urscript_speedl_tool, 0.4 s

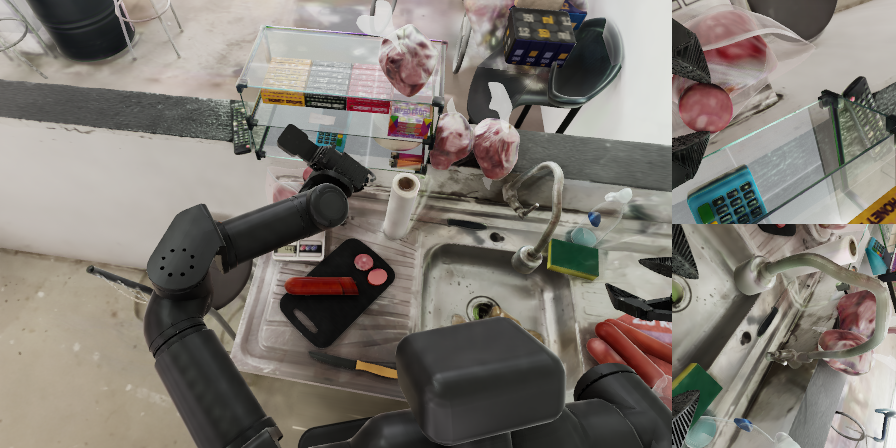R 550 732 320, -41 60 69, 86 -1 51, 95. L -58 779 591, -28 79 54, 56 -33 76, 46. Camera 977, 0 86 50, 100 0 0

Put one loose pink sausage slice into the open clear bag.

speedl(in_tool([0.000, 0.000, 0.000, 0.00, 0.00, 0.00]), a=5) # right
rq_move(0) # right
speedl(in_tool([-0.034, -0.014, 0.041, -0.01, 0.00, -0.01]), a=5) # left
rq_move(92) # left
